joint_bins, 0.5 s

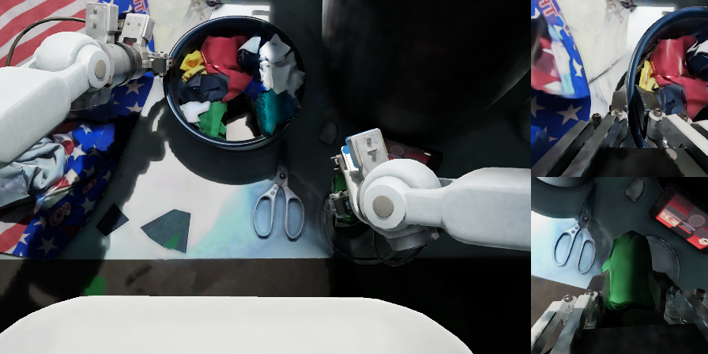R joints 1 44 -84 106 111 -17 47, 364 -148 127, 25 8 -97, 32 -95 1, 43. L joints 11 -57 58 -53 -94 23 -2, 628 166 89, 44 -33 -84, -21 -94 26, 11. Camera 87 -10 1174, 29 0 -96, 1 -100 0

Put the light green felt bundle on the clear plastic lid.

121 125 123 123 116 135 119 0 128 128 128 128 128 128 128 0
